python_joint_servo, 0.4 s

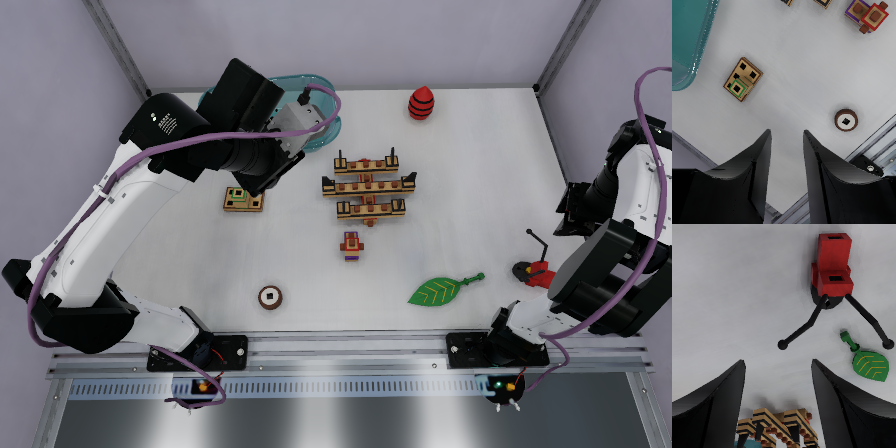R joints -33 83 73 -75 8 78, 220 -434 158, 0 -16 -99, -93 36 -5, 51. L joints -44 81 104 -79 -6 17, 227 130 317, 47 -31 -83, -79 -57 -24, 25. Camera -165 17 872, 48 0 -88, -1 -100 -1
right.servo_j([-0.580, 1.447, 1.280, -1.316, 0.138, 1.365])
right.gripper.move(0.051)
left.servo_j([-0.766, 1.406, 1.810, -1.385, -0.109, 0.288])
left.gripper.move(0.025)

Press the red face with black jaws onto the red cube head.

right.servo_j([-0.690, 1.285, 1.049, -1.242, 0.195, 1.247])
right.gripper.move(0.052)
left.gripper.move(0.026)
